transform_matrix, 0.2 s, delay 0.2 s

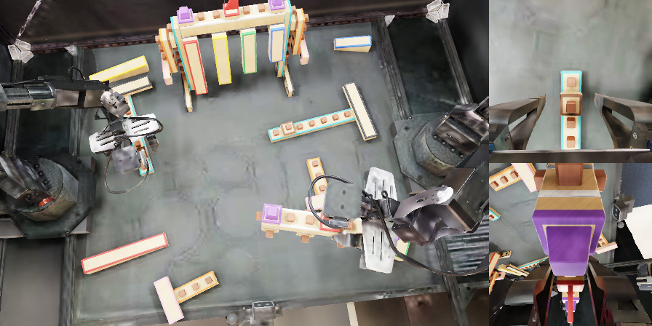R -182 -137 260, 10 45 -89, -97 26 2, 31. L 70 255 50, -25 -7 -97, -25 97 0, 63. Camera -273 25 910, 32 -2 -95, -11 -99 -1
right matrix: -0.236 -0.966 0.103 -0.182 -0.855 0.257 0.450 -0.137 -0.461 0.018 -0.887 0.260; gripper: 0.031
left matrix: -0.935 -0.252 -0.251 0.070 -0.242 0.968 -0.070 0.255 0.260 -0.005 -0.965 0.050; gripper: 0.063

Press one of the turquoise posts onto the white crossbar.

right matrix: -0.230 -0.966 0.116 -0.180 -0.856 0.258 0.448 -0.137 -0.463 0.004 -0.886 0.258; gripper: 0.000
left matrix: -0.935 -0.252 -0.251 0.070 -0.243 0.968 -0.069 0.255 0.260 -0.004 -0.965 0.050; gripper: 0.064
